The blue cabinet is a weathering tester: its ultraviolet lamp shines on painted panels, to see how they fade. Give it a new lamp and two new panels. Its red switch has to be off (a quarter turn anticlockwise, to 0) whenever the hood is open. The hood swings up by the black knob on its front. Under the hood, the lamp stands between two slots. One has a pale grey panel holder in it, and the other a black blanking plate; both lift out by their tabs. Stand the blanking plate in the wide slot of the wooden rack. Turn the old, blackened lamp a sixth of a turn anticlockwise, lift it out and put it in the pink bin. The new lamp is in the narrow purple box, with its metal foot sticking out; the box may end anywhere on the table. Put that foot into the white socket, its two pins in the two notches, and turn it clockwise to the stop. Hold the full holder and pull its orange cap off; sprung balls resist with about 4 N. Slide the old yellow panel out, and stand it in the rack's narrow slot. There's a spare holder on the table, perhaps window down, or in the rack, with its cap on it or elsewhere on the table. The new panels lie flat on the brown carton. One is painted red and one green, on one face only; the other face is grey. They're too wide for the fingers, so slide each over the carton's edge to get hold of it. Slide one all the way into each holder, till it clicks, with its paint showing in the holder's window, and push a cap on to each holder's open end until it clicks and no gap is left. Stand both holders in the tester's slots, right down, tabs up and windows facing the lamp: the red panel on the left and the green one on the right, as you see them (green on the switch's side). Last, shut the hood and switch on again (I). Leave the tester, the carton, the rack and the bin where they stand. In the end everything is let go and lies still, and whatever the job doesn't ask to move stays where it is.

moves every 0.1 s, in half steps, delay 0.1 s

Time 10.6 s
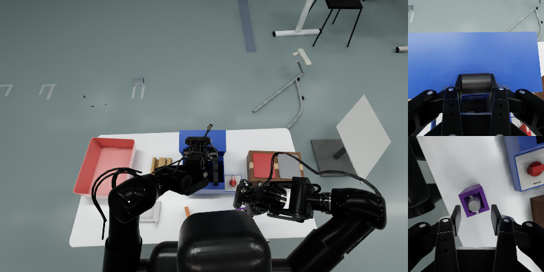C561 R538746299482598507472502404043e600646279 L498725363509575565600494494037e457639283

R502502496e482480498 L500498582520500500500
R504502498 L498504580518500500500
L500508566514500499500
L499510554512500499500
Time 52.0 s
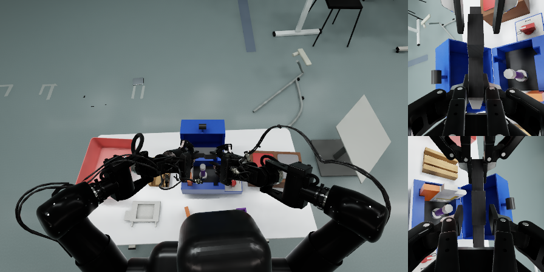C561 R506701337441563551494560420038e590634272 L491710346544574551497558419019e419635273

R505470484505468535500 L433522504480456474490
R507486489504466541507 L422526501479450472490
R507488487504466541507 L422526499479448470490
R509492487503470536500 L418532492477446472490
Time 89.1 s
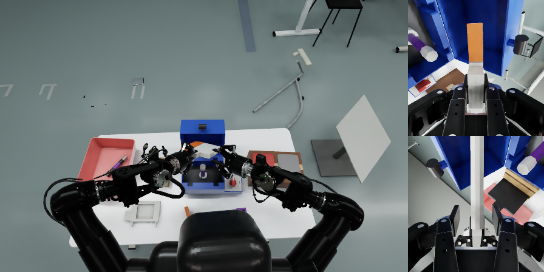C561 R512720348431549554507431572046e610687284 L492720350550566557510431571019e409660285

L497496506
L497496506
L497496506
L497496506
L497496506
L498496504
L498496504
L500498504
hold
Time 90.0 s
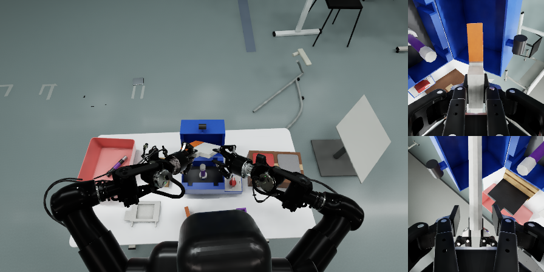C561 R512721348431549554507431572046e610687284 L492720350550565557509430571019e409660285

hold
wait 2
R491506509500502498500
R480512518502504498500
R472514519502504498500
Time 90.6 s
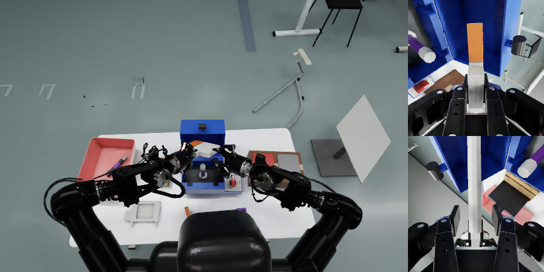C561 R511722350432549555508431572046e609688285 L492720350549565558509430571019e409660285

R472516517502504496500
R481508510
R492502501e493490507
R500498500500500500460e500488502
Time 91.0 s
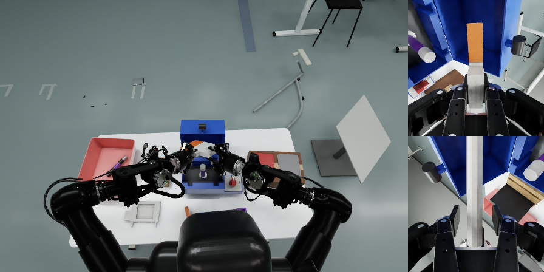C561 R507724352434549557508430571046e604690289 L492720350549565558509430571019e409660285

R502498500500500500460
R502498500500500500468
R502500500500500500482
R500498500500500500482
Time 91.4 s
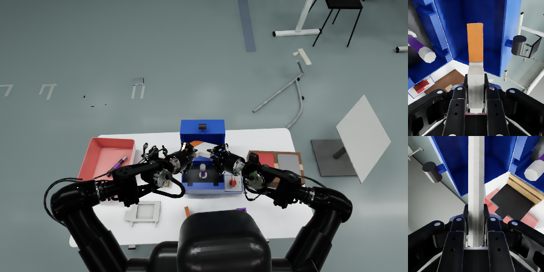C561 R507724353434549557508429570019e604689290 L492720350549565558509430571019e409660285

R500498500500500500482
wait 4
L500500498500500500520
L500500498500500500520
L500500498498500500516
L498504496
L498504498
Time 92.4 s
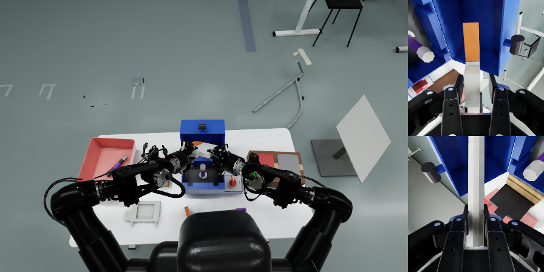C561 R507724352435550557508430571019e604689290 L492719351550565558509430570037e409660285

L498504498
L498504496
L498504496
L498504496
L489492485
L481478472
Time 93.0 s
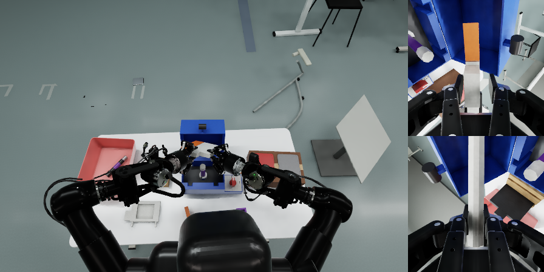C561 R507724353435550557508430571019e604689290 L492719350550565558509430571038e408659284

R501502494508494497490 L465456469505506507500
R501502490517488492490 L450442471511514513500e464454438
R502512478528480485490 L443442487520528522500e462456432
R501512472538474479490 L440446500529540531500
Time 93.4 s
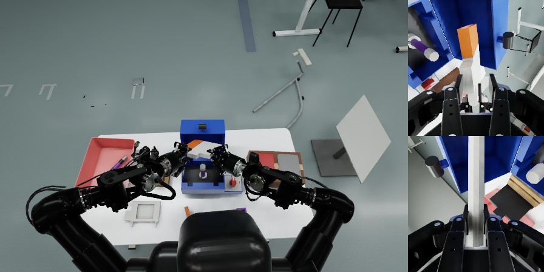C561 R507723352433546558501422563019e605688289 L485709345551565557521427565038e402654276

R501514468542470476490e515474487 L448464499529542535500
R503512470545470474490e513472489 L456478498529540533500
R504510474547470474490 L469490493527542533500
R502508476546470476490 L473498489525542534500
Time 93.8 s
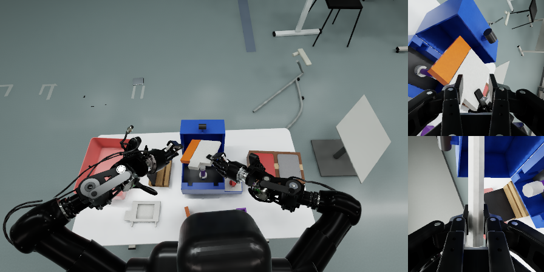C561 R506723347427539557475408531019e608684286 L476702345553564555556424534038e397651266

R502504482546472476490 L479502488525542536500e496488480
R501502486546472476490 L481506488525542536500e500486482
R501500490548472476490 L485504489525544536500
R504500496548474476490 L487504489523542536500
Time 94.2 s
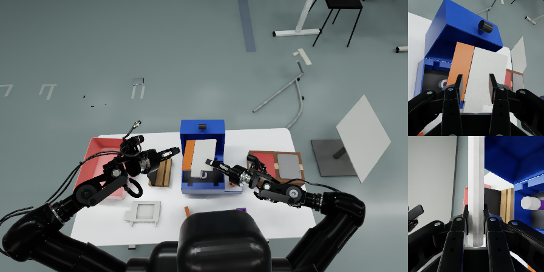C561 R505722344421532552457411488019e610681285 L472702342553568550580440496038e395649262

R502500498548474476490 L487506487523542536505
R502498500548474476490 L489506487523544536500
R502496502548474476490 L489506487521544536500
R502496504548474476490 L491508487521542536500
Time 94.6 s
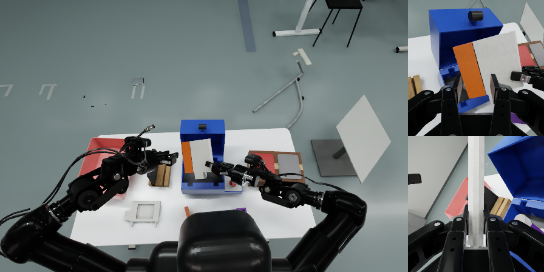C561 R504720343415527546449431448019e610678285 L470703340550574546586468459042e395649262

R502496504548474476490 L495510487521542538500
R500496504548474476490 L497510486521544538500
R498494504548472478490 L499510488521544538500
R496494504548472478490 L499512490519542538500
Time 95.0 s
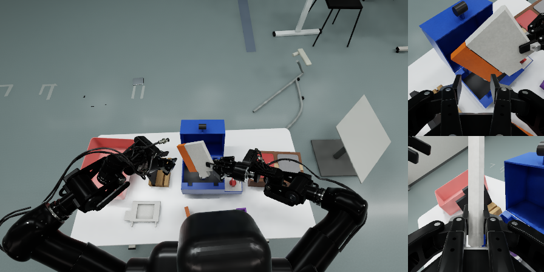C561 R504718342411528537455465418019e608675286 L468704338542579544571501430042e396649263

R497494506548472476490 L501516490518544540500
R497492506548472476490 L503516492518544540500e523472508
R497490508548472478490 L507518495519546538500e531464507
R497490508548470478490 L504520500518546540500
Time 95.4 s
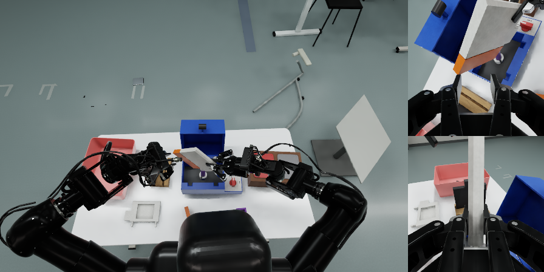C561 R502716341410532528472505404019e606671287 L468706337533584544540529413042e399646265

R497490508546470478490e477470512 L507532507515542538500
R497490508544472480490e477468512 L511542513513540535500
R497492506534480485490 L513546515506522521500
R497494506523486490490 L512546517501506508500
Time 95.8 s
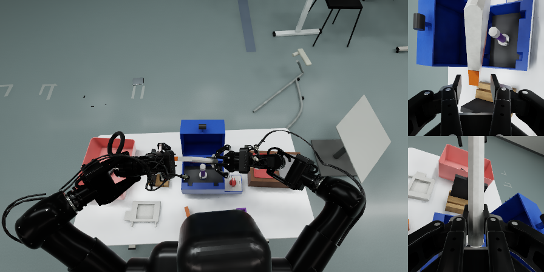C561 R502715341410539520496539408019e602667289 L470712340524586545505545411042e406642269

R498496502511492495490 L507530511
R498496502 L502514502e510494503
L498506500
hold
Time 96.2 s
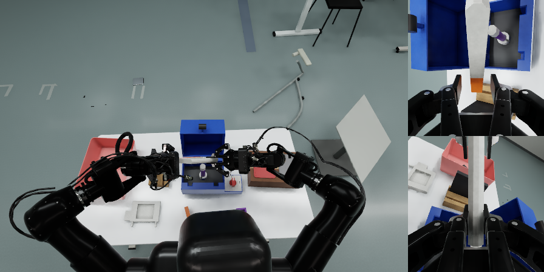C561 R502714341411541518503546411019e601665290 L471717341523586545502546411042e408642273

hold
hold
hold
hold
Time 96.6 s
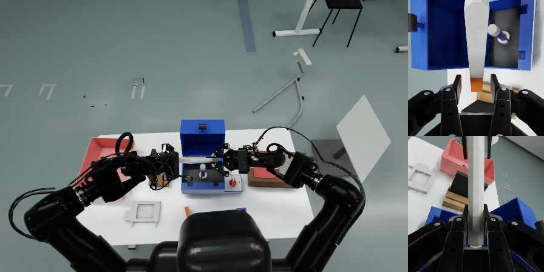C561 R502714341411541519502546411019e601665290 L471717341523586545502546411042e409642272

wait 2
L503510506500502498500
L505520511
L503530514498500498500
L506534517
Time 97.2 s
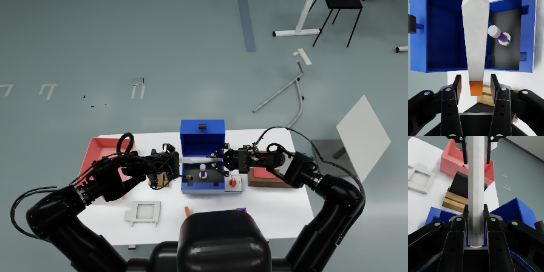C561 R501714341410540519502546411019e601665290 L472719343524586545502546411042e409643274

L504534516498502498500
L505532513
L499518508
L500508502
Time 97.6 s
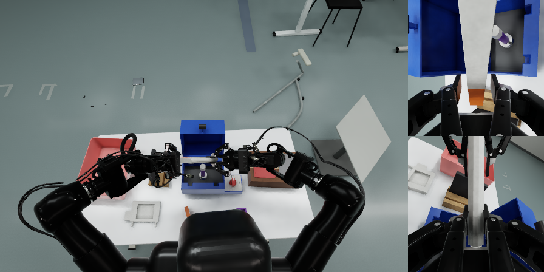C561 R501714341410540519502546411019e601665290 L473725346526586544502545411042e410645277

L500502500498500500460
L500502500498500500460
L500502500500500500471
L500502500500500500482
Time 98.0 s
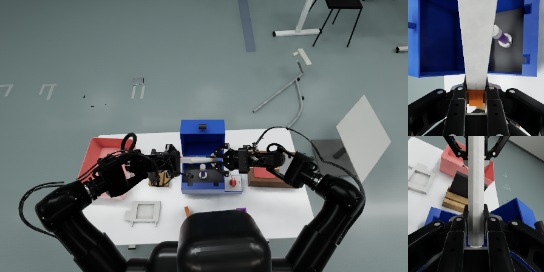C561 R502714341410540519502546411019e601665290 L473725346526586544502545411019e410646278

L500502500500500500482
L500502500500500500482
hold
Le506494499
Le506494499
hold
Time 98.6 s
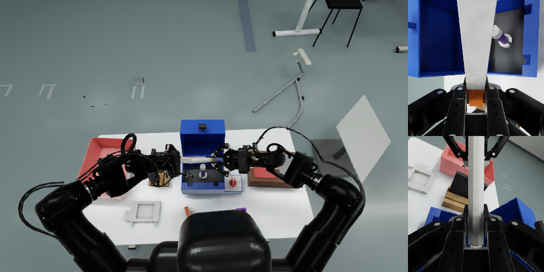C561 R502714341410540519502546411019e601665290 L473725346526586544502545411019e411645278

hold
hold
L496504502
L492508503
L489510505
